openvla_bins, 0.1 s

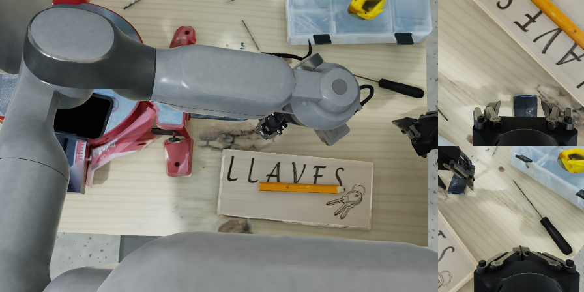R 333 -44 1003, -35 -21 91, 73 -67 13, 0. L 116 -53 1039, -9 8 99, -78 61 -12, 72. Camera 1029, 0 -19 -98

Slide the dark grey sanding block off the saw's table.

128 128 128 128 128 128 0 128 128 129 128 128 128 207
